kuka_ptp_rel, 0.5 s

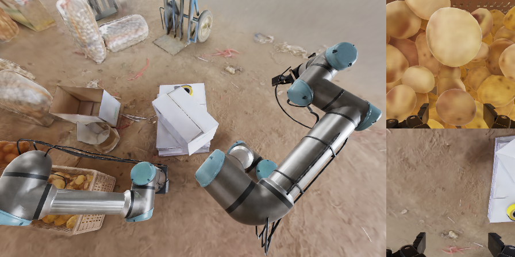R joints 44 -126 111 -95 -70 -42, 375 -374 717, 47 0 -88, 1 100 1, 87. L joints 179 -41 89 -138 -90 -85, -120 991 194, 0 0 -100, -10 -100 0, 79. Camera -157 46 1299, 45 1 -89, 0 -100 -2

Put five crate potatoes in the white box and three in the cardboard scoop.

L: PTP_REL {A1 -0.02, A2 0.28, A3 0.16, A4 -0.47, A5 0.00, A6 -0.01}
L: GRIP(75.0)
